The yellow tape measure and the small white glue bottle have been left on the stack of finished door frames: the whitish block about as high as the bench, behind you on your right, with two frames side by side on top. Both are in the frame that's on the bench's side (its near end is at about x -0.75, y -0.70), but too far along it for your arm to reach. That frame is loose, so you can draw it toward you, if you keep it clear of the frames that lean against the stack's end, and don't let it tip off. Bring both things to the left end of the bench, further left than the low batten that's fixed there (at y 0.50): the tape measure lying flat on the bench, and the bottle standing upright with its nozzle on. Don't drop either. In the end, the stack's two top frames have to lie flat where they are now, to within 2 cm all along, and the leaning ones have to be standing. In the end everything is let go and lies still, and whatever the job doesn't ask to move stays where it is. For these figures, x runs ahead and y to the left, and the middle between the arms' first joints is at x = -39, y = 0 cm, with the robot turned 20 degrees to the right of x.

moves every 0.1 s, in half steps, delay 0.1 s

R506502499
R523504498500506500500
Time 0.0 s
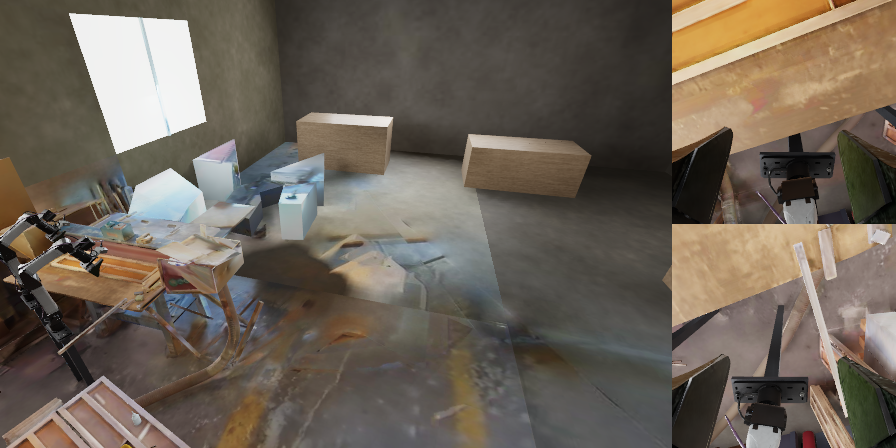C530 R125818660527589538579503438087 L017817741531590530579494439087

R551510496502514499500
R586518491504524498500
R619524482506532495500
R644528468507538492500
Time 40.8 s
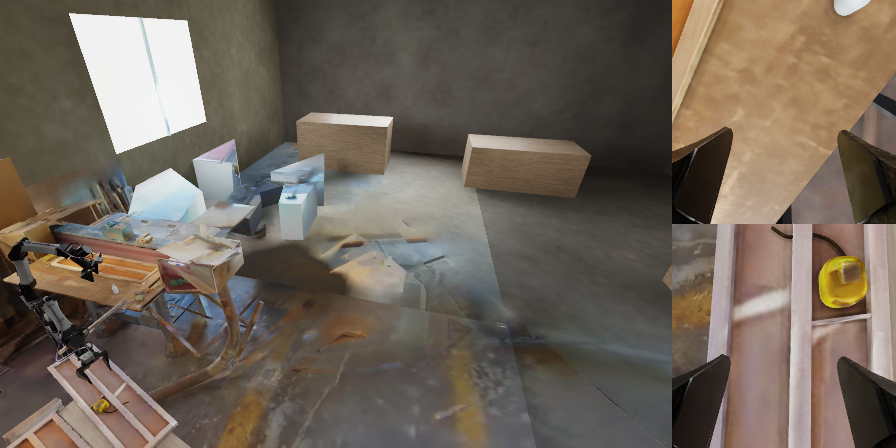C530 R200874519571552452443502418087 L087863702548587507521496402087

R520516420503516501500 L594518474504516485500
R507520435504514503500 L579516474503516488500
R499522445504512505500 L568514479504512489500
R496524453504508505500 L563506484501508488500
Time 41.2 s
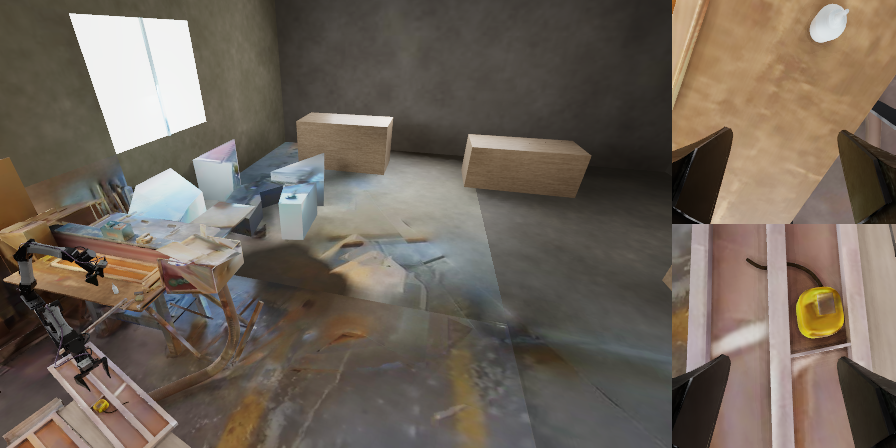C530 R205874509569550447438501421087 L096868698550586505515497401087

R501522455504506505500 L563506484501508488500
R498522459506506504500 L557508484502506490500
R495524465506506504500 L549508486501506493500
R494524472506504504500 L542504487501504493500
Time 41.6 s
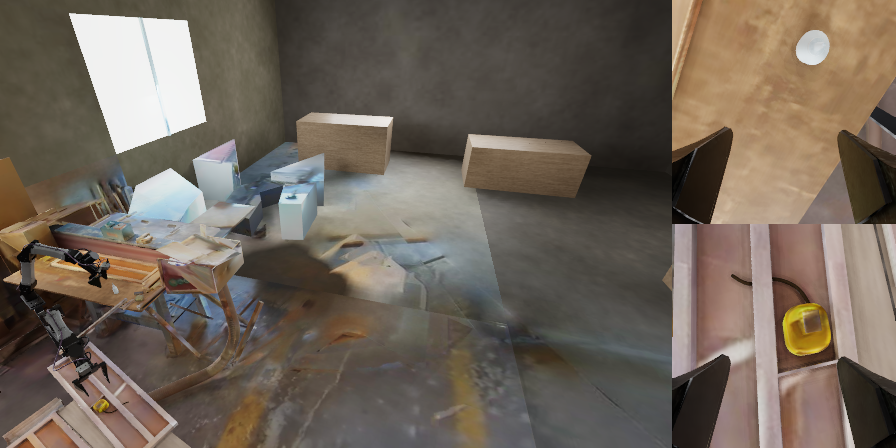C530 R208874503568550446437502423087 L102870695552586503512497401087

R493524477504504505500 L540502490501504493500
R493524477504504505500 L538502491501504493500
R493522477504504505500 L538504491501502493500
R493522475504504505500 L538506491501502493500
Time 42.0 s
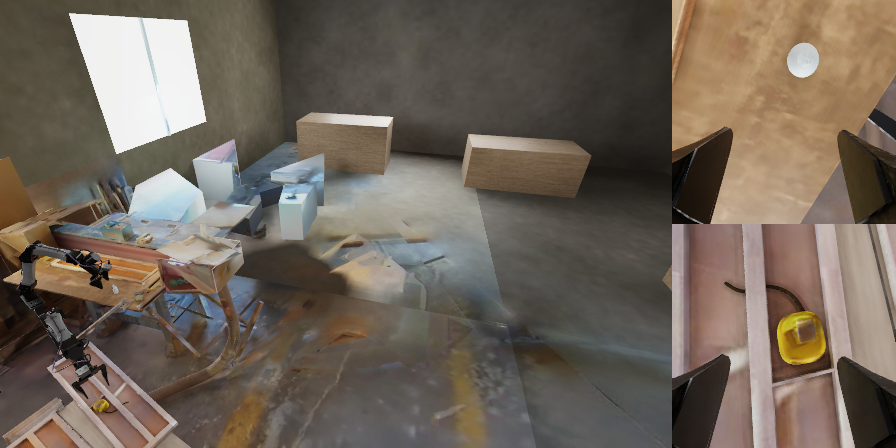C530 R209874500567550445436502423087 L104871694552585503511497401087

R488522479504504505500 L534502493501502493500
R486522484504504505500 L529500495501502493500
R485522487504502505500 L526496499501500493500
R488520488 L524496500501500493500
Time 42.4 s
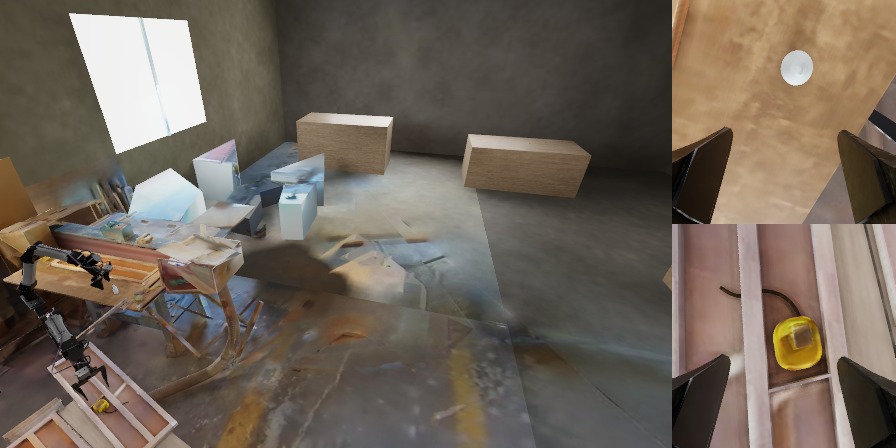C530 R209875499566551445435501424087 L105872694552585502510497401087

R488518488 L523496498501500493500
R489520490 L523496498501500493500
R489518492 L519498498501500493500
R494512496 L513498499
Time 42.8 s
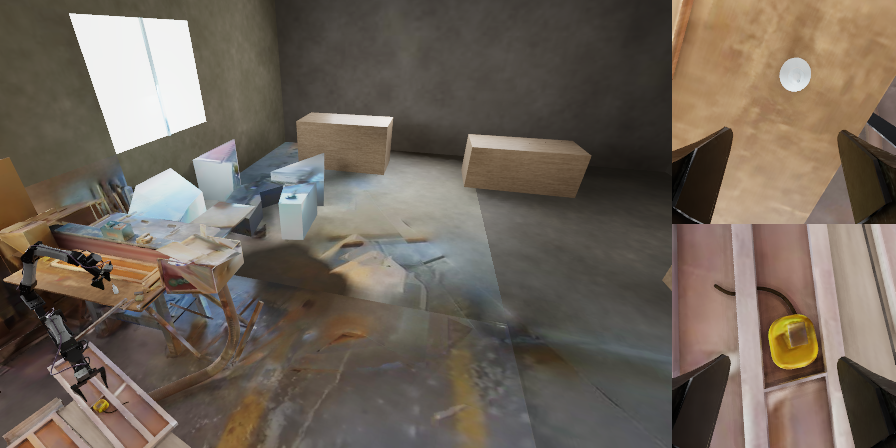C530 R208877497565552445435501424087 L108871693554584503510497401087

L506500499
R504498503
R504496503
R505496502
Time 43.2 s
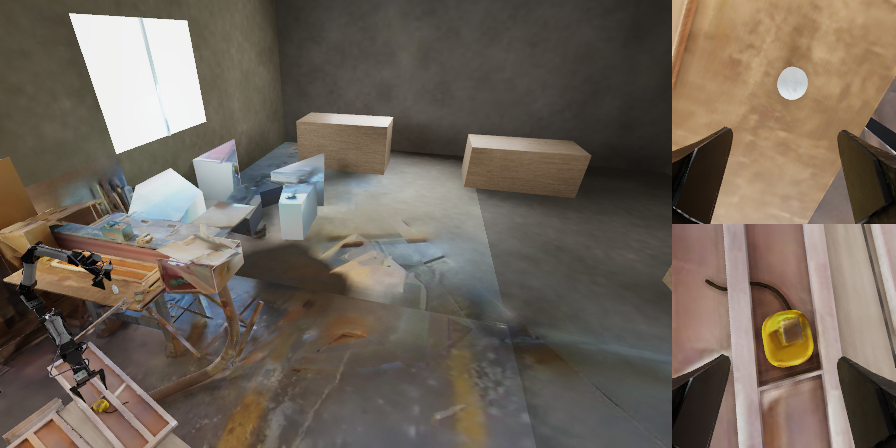C530 R207878497565553445434501425087 L109871693556583503510497401087

R504496503
R504498503
hold
hold
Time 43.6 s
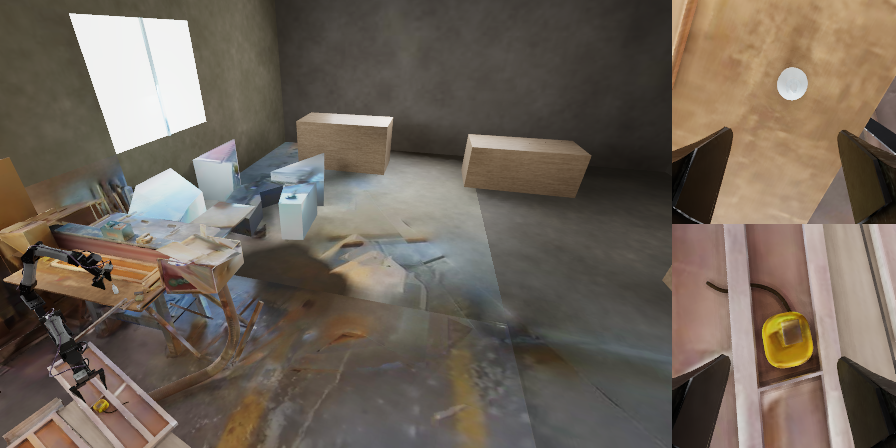C530 R207877497565552444434501425087 L109871693556583503510496401087

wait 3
R505514491498488496500 L515524500501502502475
R508522483497478493500 L529542500501502502475
R509526481495476494500 L533546500501502502485
R512530474491474491500 L533536500
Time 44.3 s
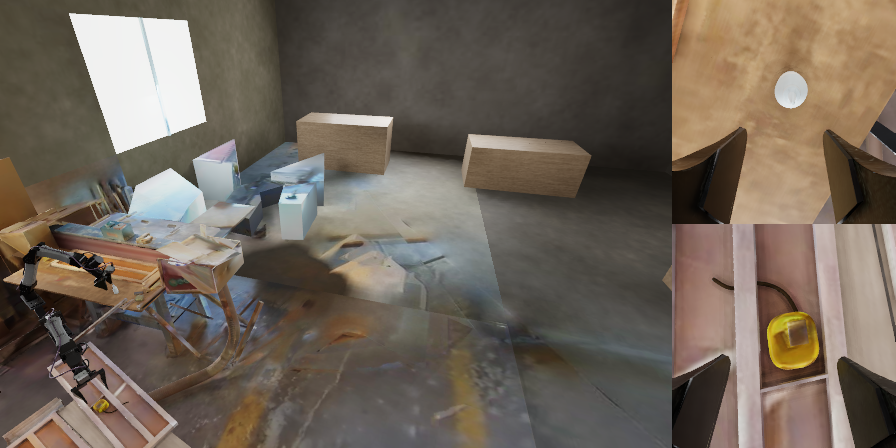C530 R207881497569553450440503420087 L111878693553585502510496401063

R519518475490472487500 L534514502502502495500
R526502481489472485500 L537500503500502491500
R528496485490480487500 L532498503501502493500
R525492486489488490500 L526500503502502495500
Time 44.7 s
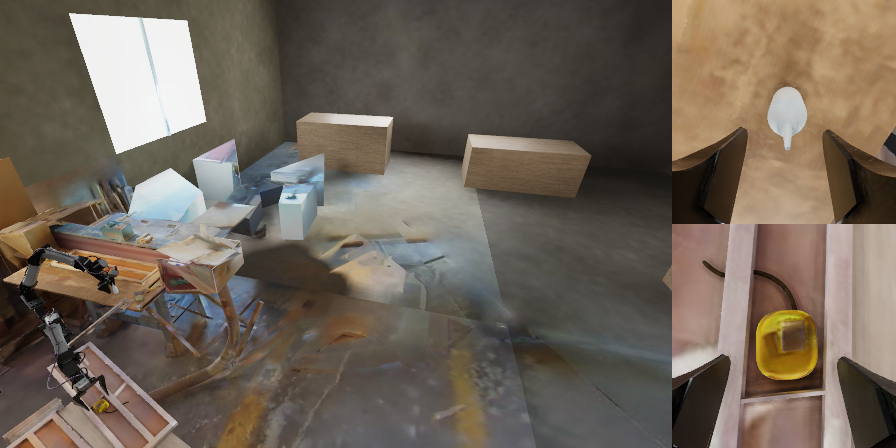C530 R209887495575551458449505414087 L114882693553585502509496401062

R520492486489494492500 L521502503
R516496488492496493500 L517500503
R516498486493496494500 L516500501
R516500488493496494500 L519500502
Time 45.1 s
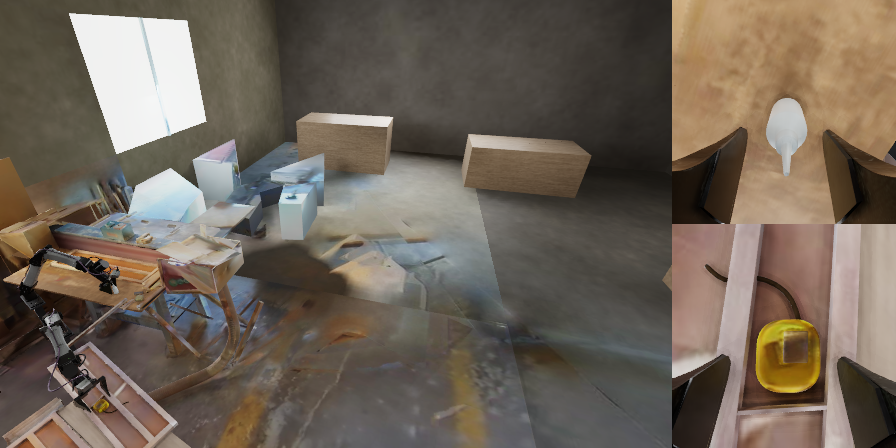C530 R211888494577549459451504413087 L115884693553585502509496400062

R513504490494498496500 L521500501
R508506494 L517498503
R506504495 L512494503
R503504496 L510490502
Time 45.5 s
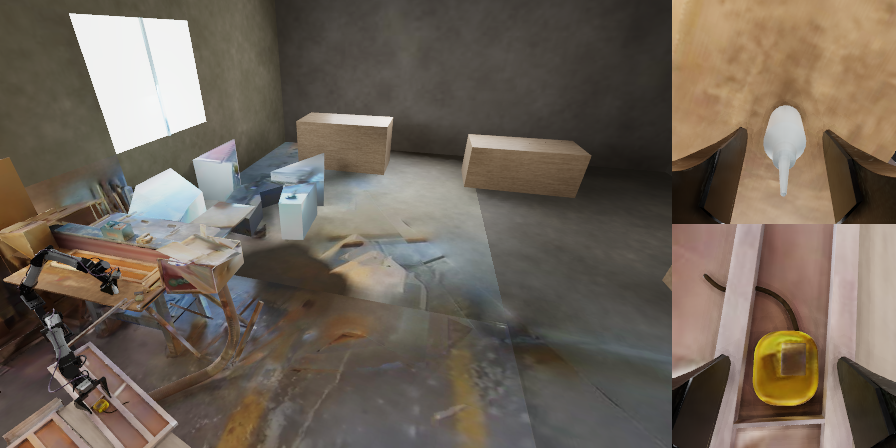C530 R212889493578547458451503413087 L116885693553585502509496400062

R502504499 L510490502
R502504499 L510490502
R502504499 L510490502
R501502497 L507494501
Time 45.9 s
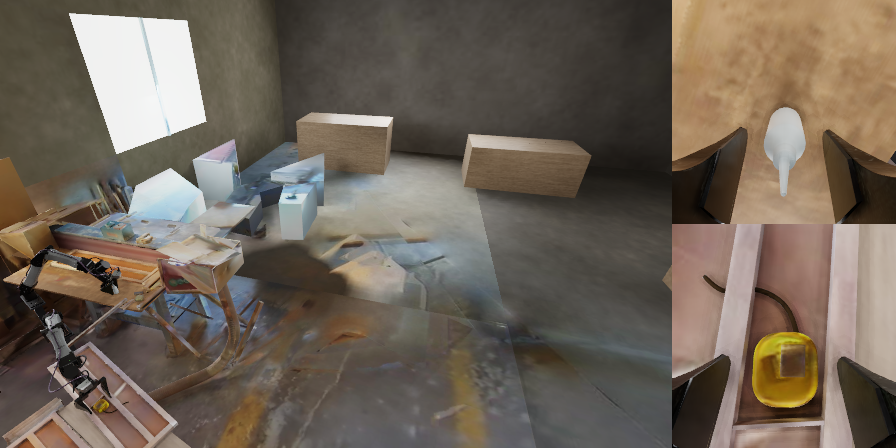C530 R212889492578547458451503413087 L118884693554584502509496400062

R501504497
L498504501
L498504501
L498504501
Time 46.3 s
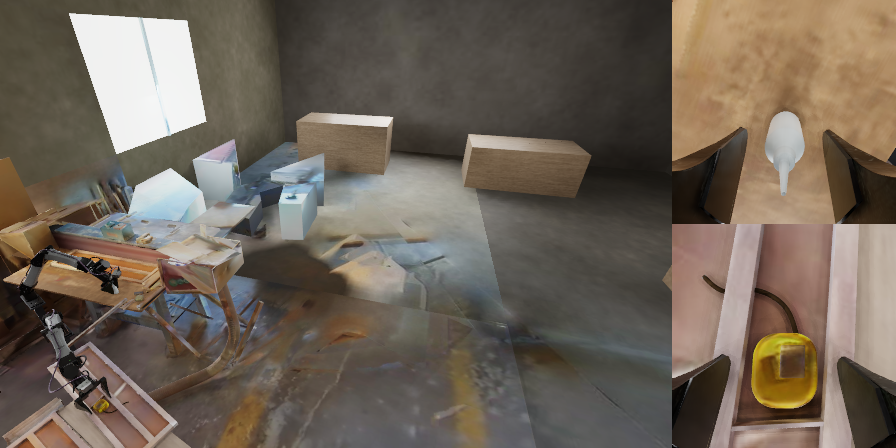C530 R212889492578546458452502413087 L118884693555584502509496400062

hold
hold
hold
R500502500502500499460 L497500499500500500460
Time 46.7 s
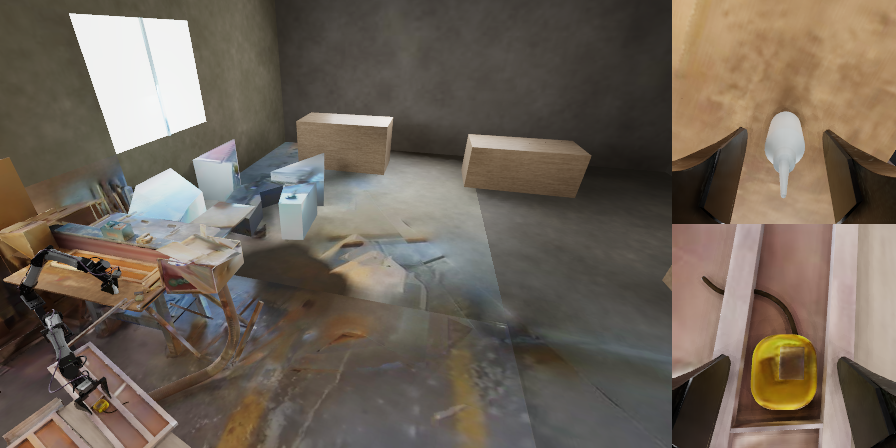C530 R212889492578546458452502412087 L118884693555584502509497400062

R501502502502500499460 L498500501500500500460
R499502503503500501466 L497500499500500500467
R500500504503500501485 L498500501500500500486
R499500503503500501486 L498500501500500500486
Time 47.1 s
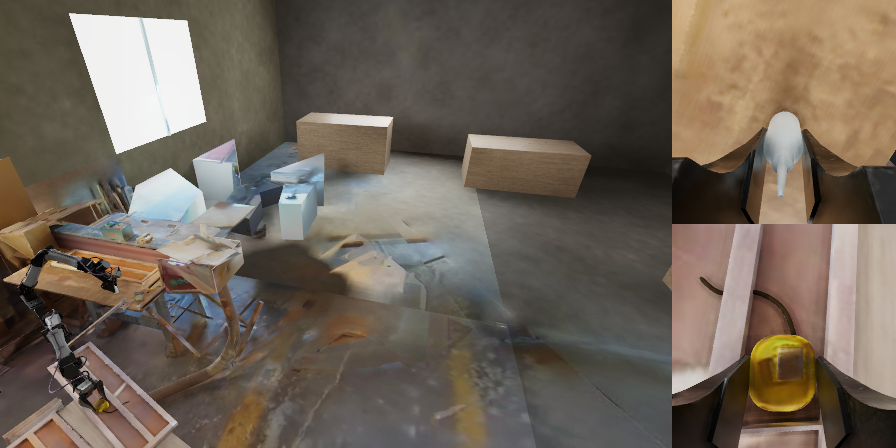C530 R212889492578545458452502412051 L118884693555584502509497400027

R499500503503500501486 L497500499500500500486
hold
hold
hold
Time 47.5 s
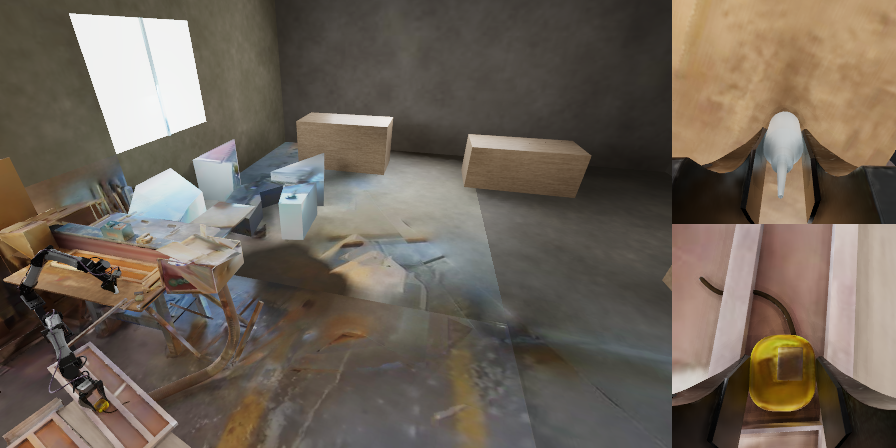C530 R212889492578546458452502412051 L118884693555584502509497400027

hold
R494464507 L493470499
R490428511 L487438500
R485406520 L479416503500498500490
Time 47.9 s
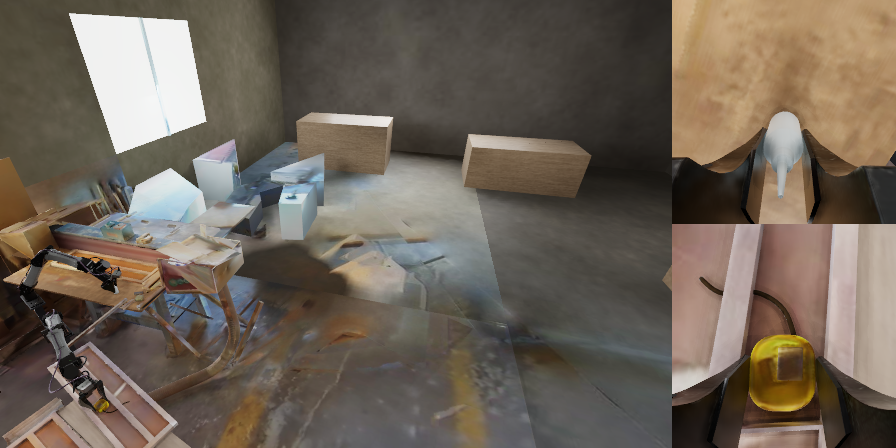C530 R212889492578546458452502412051 L118884693555584502509497400027

R479386530502496499490 L469396505
R476374542498492496490 L465386514500494496490
R478362548491490491490 L461384520499492494490
R480364560488486488490 L449404528499490494490
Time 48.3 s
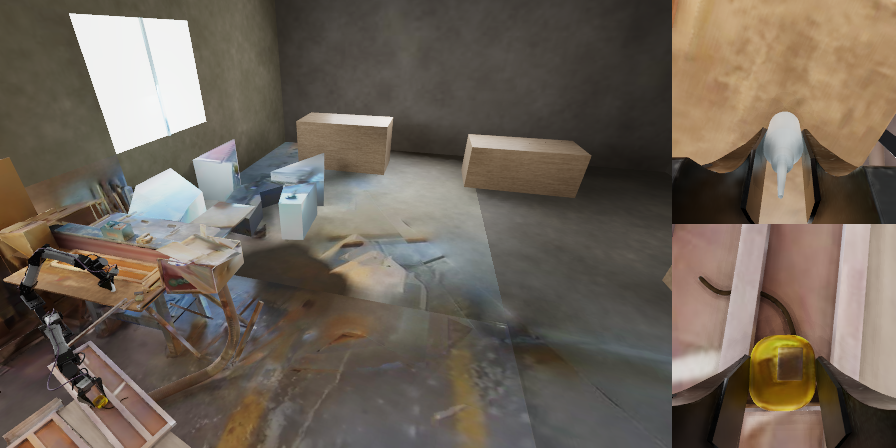C530 R206887499576554463453506412051 L114875693554584502509497400027

R483366563484484485490 L433428540499486498490
R490374569482480480490 L422456545499484503490
R498378572476478478490 L425470542499484503490
R502378574475476474490 L427474538499484503490
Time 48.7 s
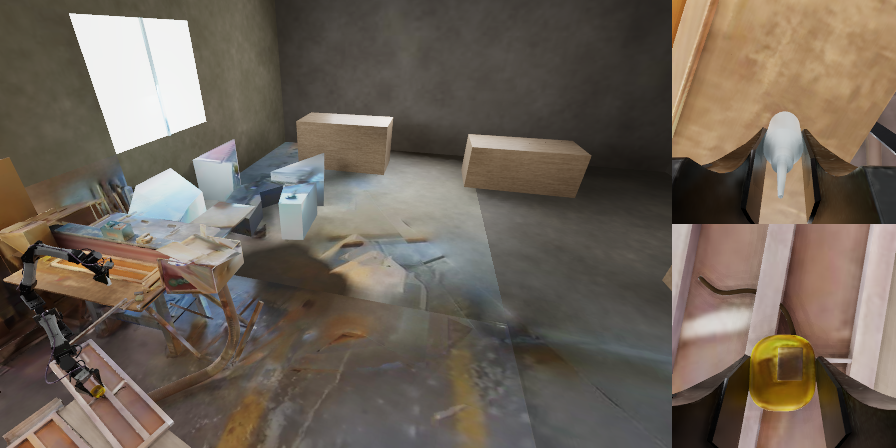C530 R198885511575559471457510410051 L106869698555584505514497401027

R512378550473480475490 L449472528500486500490
R511380548472478473490 L450468534500484496490
R507382552472478473490 L442468541500482496490
R494388567475476474490 L428468549500478496490
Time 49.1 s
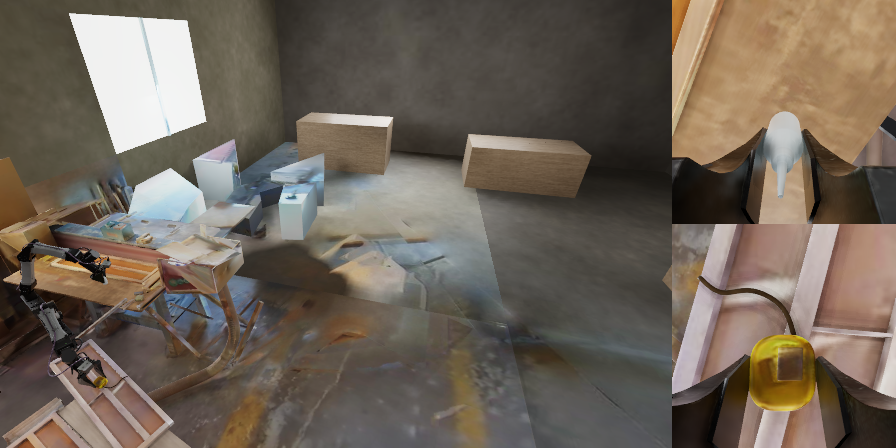C530 R195884522578558477465510407051 L097870702551586507518497402027

R505384548475480474490 L451462543501482493490
R509384549474476472490 L454462539502480490490
R506388555474474472490 L450468539502480490490
R493398574476472476490 L433472547501476493490
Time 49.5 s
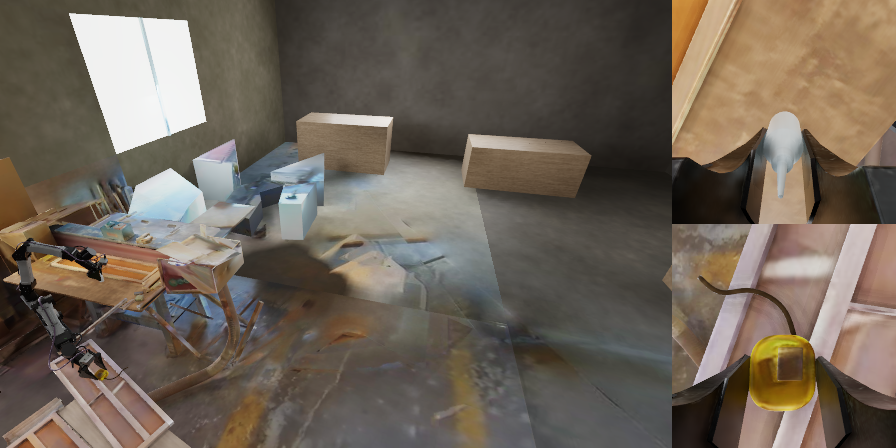C530 R191881532581556484473511404051 L088869707551586510525497403027

R502400556476476476490 L453468542503480492490
R504400556477476475490 L455466541502478490490
R499404560477474473490 L449470542502478490490
R486410575478470477490 L432476547501474493490
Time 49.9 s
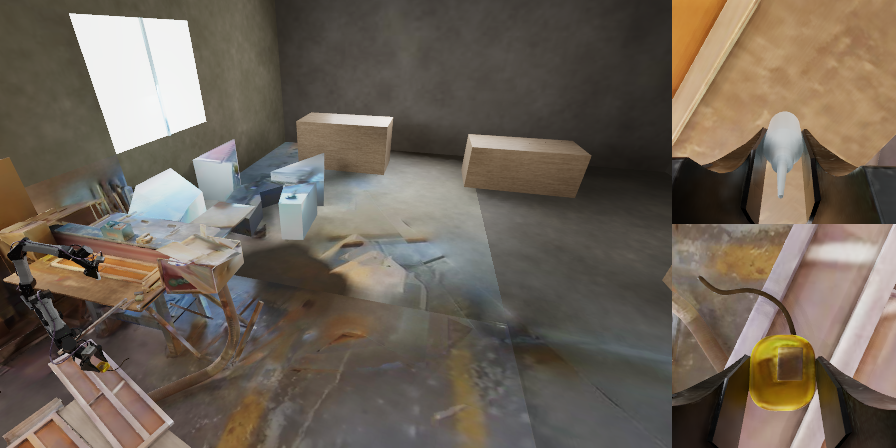C530 R187880543583555492483512402051 L079869713550585515533497406027

R497412559478474477490 L450472539501478493490
R501410559479472474490 L453470537503478492490
R494418567480472476490 L449474537503478492490
R483424583481468478490 L431480546502474495490
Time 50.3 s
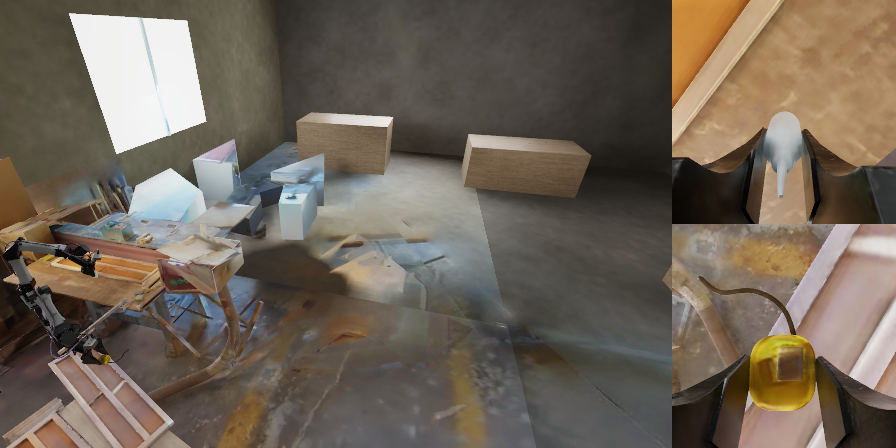C530 R183878553584554501493512401051 L071868718549585519541497409027

R494424562481474478490 L449476537502478495490
R494424562482472475490 L451476536504478494490
R487430568483470477490 L443480533502476495490
R478436585484466479490 L426482541502472495490
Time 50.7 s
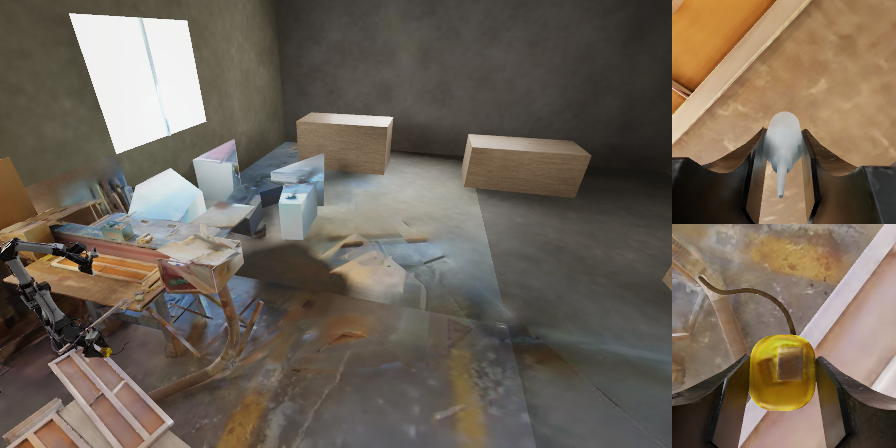C530 R179876563584553510505511401051 L063868724547585524549497413027

R489436567484472479490 L445478534502476495490
R487438570486470480490 L446478532502478495490
R477446575487470482490 L440482532502476495490
R468452592490466483490 L423486538501472497490
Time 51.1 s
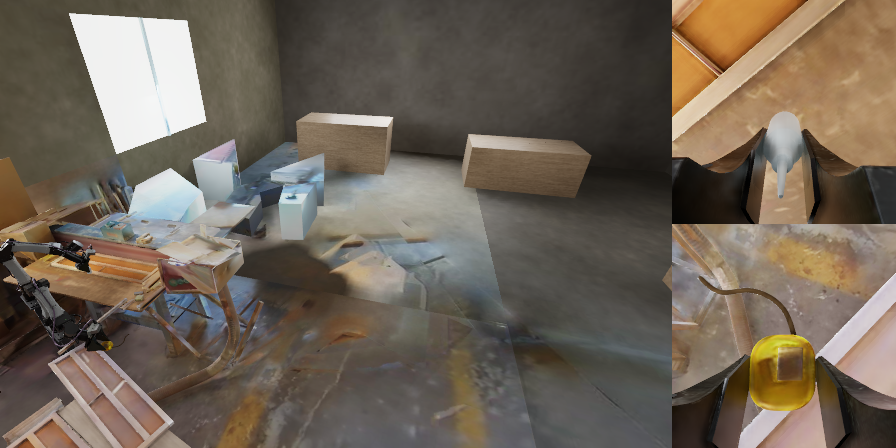C530 R177874573584550519517509402051 L054867730545584529558497419027

R477452575491472485490 L442484527501478497490
R477452575491470485490 L445484524501480497490
R474456576491468485490 L436488523499478498490
R462460593491464486490 L420490531499474498490
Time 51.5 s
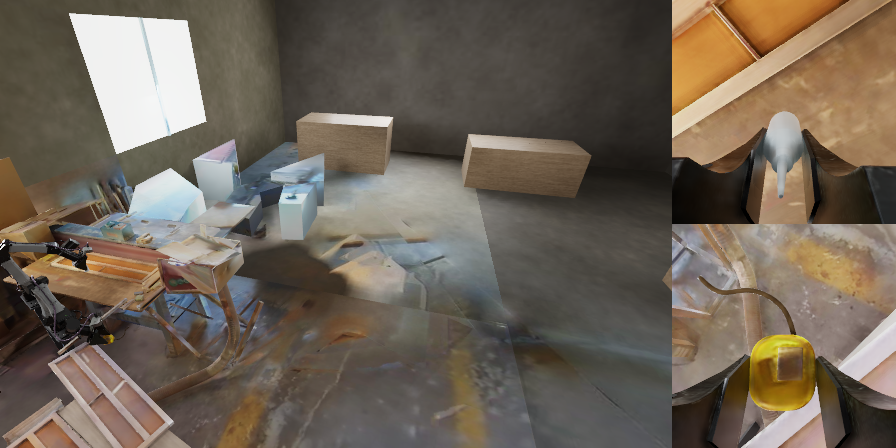C530 R173872583582549530529509405051 L046867736542584535567497426027

R471462575493470486490 L439488520499480498490
R469462576493470486490 L441488515499482498490
R467466580493468486490 L437490516498482501490
R459468596493464486490 L420492522498478501490
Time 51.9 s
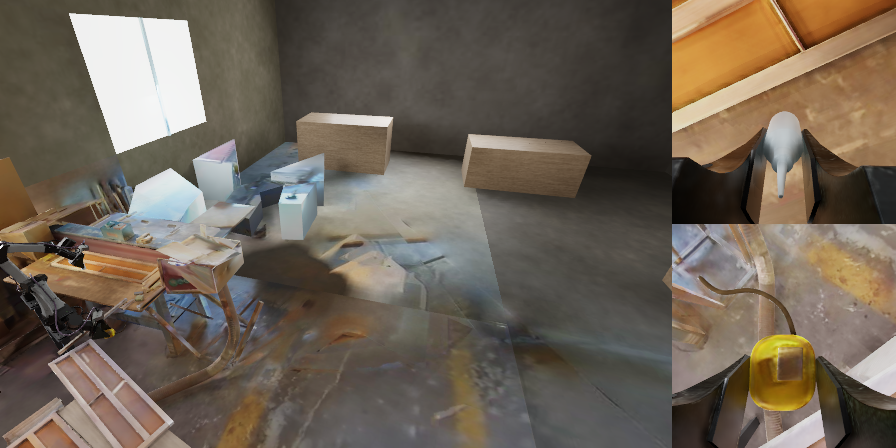C530 R169872594578549540541509409051 L037866741538583541576498435027

R468466577493470486490 L440492513498484501490
R466468573495470485490 L441494506497486499490
R462470575496470486490 L437494507497484499490
R453472593496464486490 L421494515497478499490
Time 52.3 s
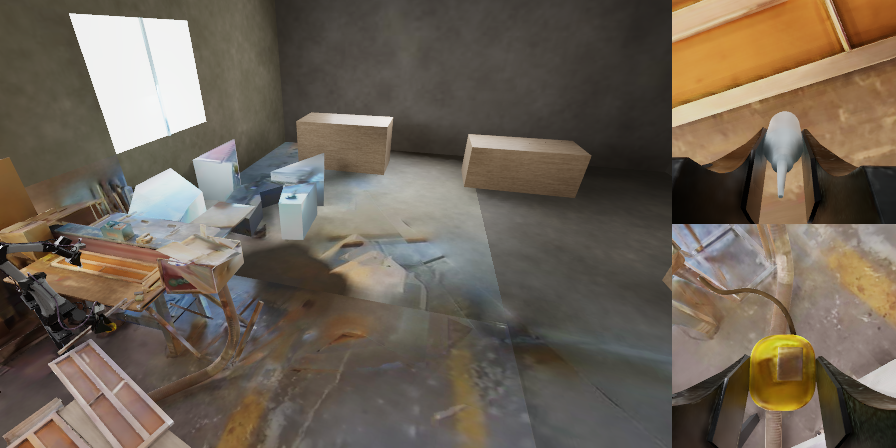C530 R165871605572548550553508415051 L027866746533583545583498444027

R462472575496470486490 L443492507497486499490
R461472571498470486490 L446492503496488497490
R458476575499470487490 L442494503495486498490
R449476590499466487490 L425494511495480498490
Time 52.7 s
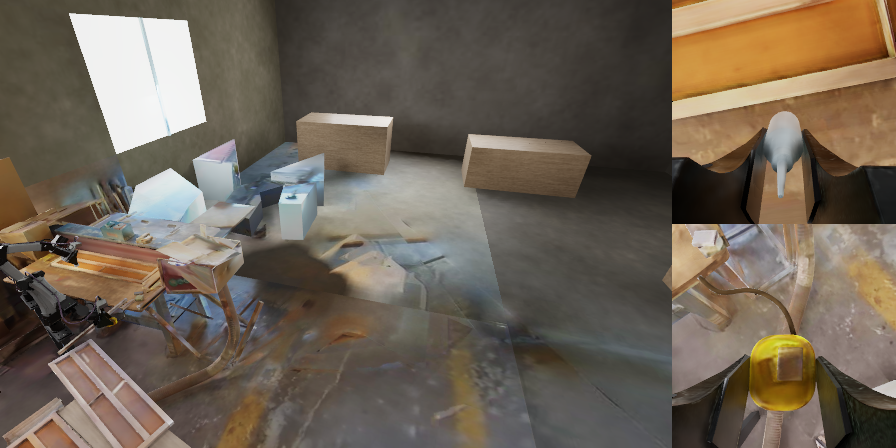C530 R160870615565548559563508423051 L017866751527583549588499453027

R459476572499472487490 L445494501496486497490
R456476567499472487490 L449494500496488497490
R453478570499470487490 L445494501496488495490
R443480586499466489490 L431494508496482495490
